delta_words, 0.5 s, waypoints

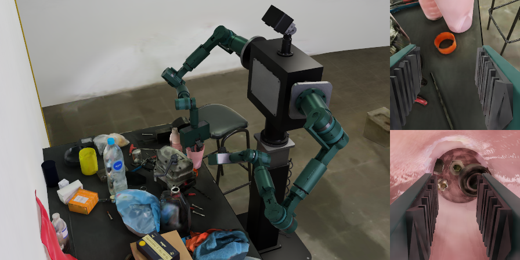R 4 1312 1702, 4 100 -3, -83 1 -56, 24. L 96 1193 1496, -38 63 68, 92 20 34, 35. Camera 1391, 0 56 83, 100 0 0

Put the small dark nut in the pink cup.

R right 4 up 100 near 2 tipaway 0 open 25 L right 1 down 3 tipaway 0 open 1
